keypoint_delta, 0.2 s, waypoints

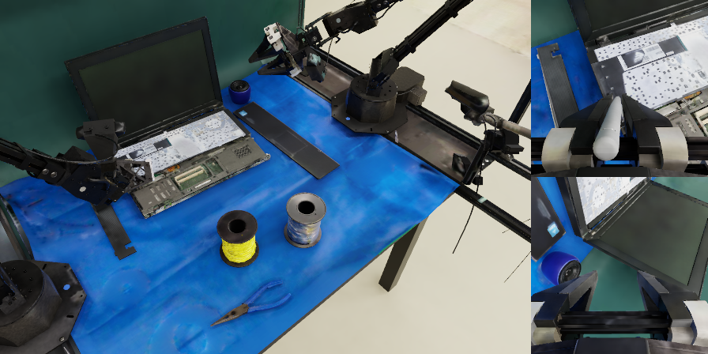R -19 593 933, -87 47 -13, -42 -86 -30, 45. L -322 686 656, -15 59 79, 98 -1 20, 4. Camera 747, 0 73 68, 100 0 0

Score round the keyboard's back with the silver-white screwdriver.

R500500500497495498501503501 L501490501499515488508515490
